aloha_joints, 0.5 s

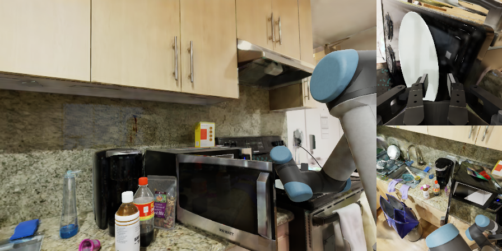R joints -238 -72 123 -187 -120 117, 320 -504 36, -11 -78 -61, 9 60 -79, 32. Camera 308 526 296, 48 -88 5, -88 -48 -2
[-4.162, -1.258, 2.155, -3.255, -2.100, 2.038, 0.37]

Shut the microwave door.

[-4.161, -1.267, 2.161, -3.239, -2.099, 2.040, 0.37]
